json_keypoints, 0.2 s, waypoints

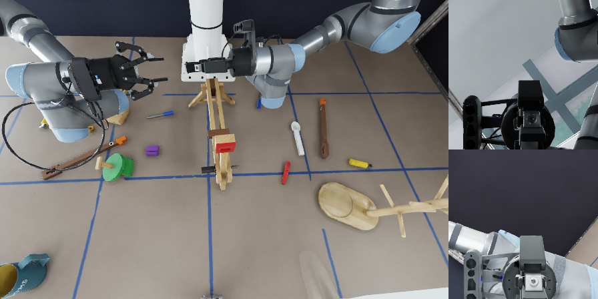R 405 -117 336, -17 99 -4, 60 7 -80, 45. L 393 -44 332, 17 -98 4, -78 -16 -60, 30. Camera 807 5 703, -41 7 -91, 6 100 5
{"right": {"points": [425.1, -235.1, 340.7, 385.8, -119.0, 361.9, 424.6, -114.6, 309.7]}, "left": {"points": [372.5, 74.4, 326.7, 373.4, -47.8, 316.9, 412.3, -39.8, 346.6]}}

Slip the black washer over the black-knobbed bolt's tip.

{"right": {"points": [430.3, -267.6, 342.2, 391.2, -151.4, 363.2, 430.2, -147.2, 310.9]}, "left": {"points": [372.3, 74.3, 326.5, 384.7, -45.5, 325.6, 400.6, -42.2, 337.7]}}
